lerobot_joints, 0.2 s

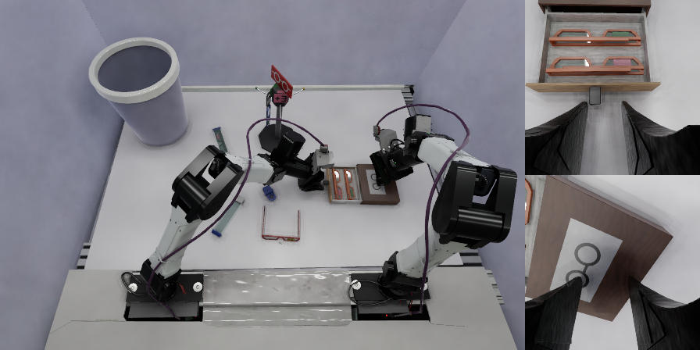R joints -12 97 61 -37 -13 -34, 321 -355 48, 30 14 -94, 41 -91 -1, 49. L joints -45 131 81 15 43 23, 315 -156 36, -5 -91 -42, -100 4 4, 34. Camera -112 42 851, 49 0 -87, -1 -100 0
{"right_j1.pos": -11.7, "right_j2.pos": 97.4, "right_j3.pos": 60.7, "right_j4.pos": -37.3, "right_j5.pos": -12.5, "right_j6.pos": -33.7, "right_grip.pos": 57, "left_j1.pos": -45.2, "left_j2.pos": 131.4, "left_j3.pos": 81.1, "left_j4.pos": 15.3, "left_j5.pos": 42.7, "left_j6.pos": 22.7, "left_grip.pos": 39}

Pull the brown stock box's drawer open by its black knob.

{"right_j1.pos": -11.5, "right_j2.pos": 95.7, "right_j3.pos": 63.6, "right_j4.pos": -42.0, "right_j5.pos": -11.9, "right_j6.pos": -33.7, "right_grip.pos": 58, "left_j1.pos": -45.1, "left_j2.pos": 129.4, "left_j3.pos": 81.8, "left_j4.pos": 16.3, "left_j5.pos": 43.0, "left_j6.pos": 22.4, "left_grip.pos": 40}
